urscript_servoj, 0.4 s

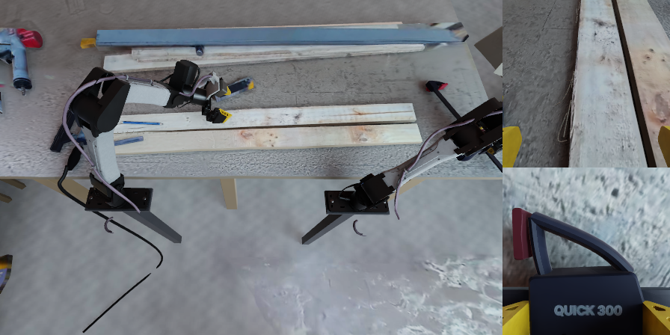R joints -63 140 125 -66 5 3, 220 -866 56, 1 -19 -98, -92 -39 6, 69. L joints -33 114 62 12 45 30, 335 45 87, 7 -89 -45, -100 -8 1, 93. Camera -266 -26 924, 39 -2 -92, 1 -100 2
servoj([-1.1070, 2.4361, 2.1857, -1.1464, 0.0799, 0.0549]) # right
rq_move(67) # right
servoj([-0.5731, 1.9937, 1.0903, 0.2059, 0.7930, 0.5225]) # left
rq_move(2) # left

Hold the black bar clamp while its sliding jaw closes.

servoj([-1.1091, 2.4793, 2.4886, -1.3219, 0.0314, 0.0654]) # right
rq_move(177) # right
rq_move(0) # left
